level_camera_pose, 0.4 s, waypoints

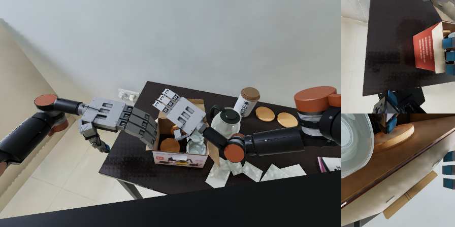R 19 608 425, 10 89 44, 29 39 -87, 129, tips -103 -35 149, -155 -189 134, -125 -205 133, -98 -226 129. L -188 551 289, 1 100 -1, 94 -1 34, 136, tips -103 40 146, -153 198 131, -124 217 129, -89 225 132. Base. Head -8 52. Camera 682, 0 79 61, 100 0 0
R505652356510589544529539413129t500500500i500500500m500500500r500500500 L453638322501600499594499534136t500500500i500500500m500500500r500500500 B500500500 E500500

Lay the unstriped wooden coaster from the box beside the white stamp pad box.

R505648356510589544528540413130i500501500m501502501 L453637322500600498594500533135m501499501r500499500 E501500
